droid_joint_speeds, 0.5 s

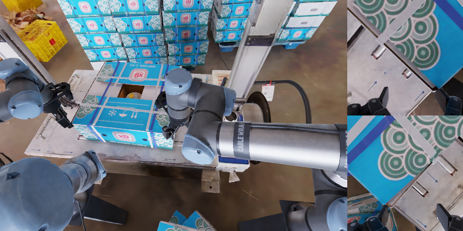R joints -14 -103 -100 -66 87 32, 279 30 156, 5 -1 -100, 68 -73 4, 81. L joints -52 -60 -137 -71 88 85, 302 532 155, 4 -1 -100, -73 -68 -3, 78. Camera -78 1 789, 57 8 -82, 9 -100 -3

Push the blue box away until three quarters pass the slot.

[-0.01, 0.00, 0.01, -0.01, 0.00, -0.01, 0.08, -0.01, -0.02, 0.02, 0.00, 0.00, -0.01, 0.11]
